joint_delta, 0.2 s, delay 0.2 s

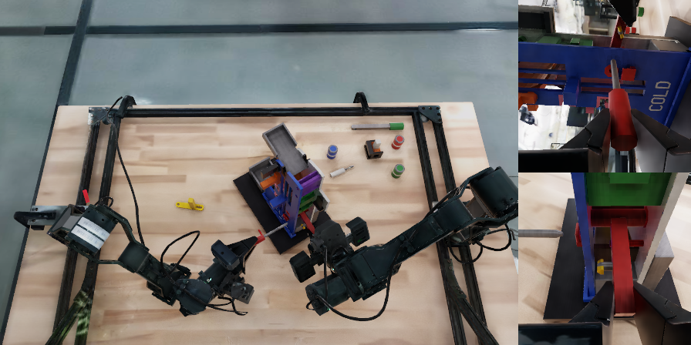R joints 27 107 60 -37 55 81, -16 -104 96, 72 42 -56, 51 -86 1, 12. L joints -29 128 46 75 -74 80, -42 36 109, 71 -71 -2, -7 -4 -100, 14. Camera -310 11 1041, 43 1 -90, 0 -100 -1

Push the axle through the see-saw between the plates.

R500500500500500500488 L510505490537499550486
